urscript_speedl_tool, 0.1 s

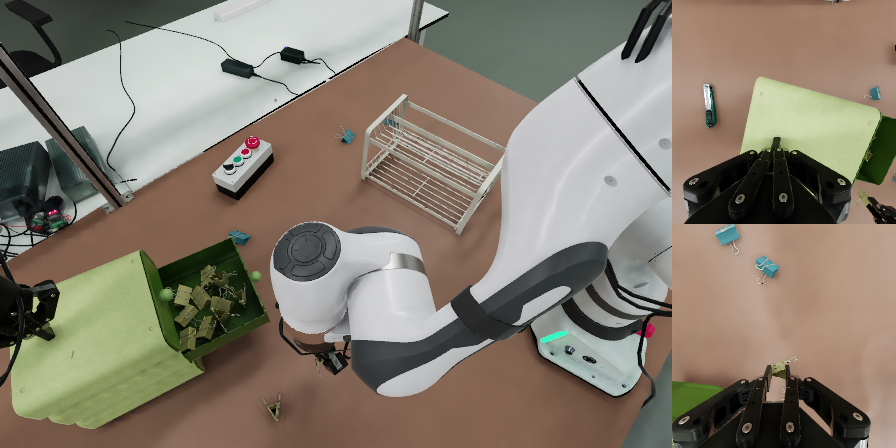R -31 671 182, 0 100 -1, 60 0 -80, 25. L -437 546 173, 1 100 0, 72 -1 69, 0. Camera 780, 0 83 56, 100 0 0

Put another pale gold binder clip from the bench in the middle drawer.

speedl(in_tool([-0.054, -0.118, -0.252, 0.03, 0.01, -0.12]), a=5) # right
rq_move(255) # right
speedl(in_tool([0.000, 0.000, 0.000, 0.00, 0.00, 0.00]), a=5) # left
rq_move(255) # left
